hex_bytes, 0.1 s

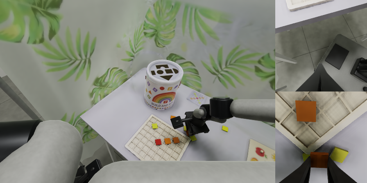R 245 585 303, -5 100 -4, -12 4 99, 24. L -130 594 119, 60 71 37, 53 0 -85, 0. Base. Camera 619, 0 72 69, 100 0 0

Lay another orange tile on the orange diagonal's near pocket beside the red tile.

8C27DC7C5800800800C48800800800800800800FFF800800800
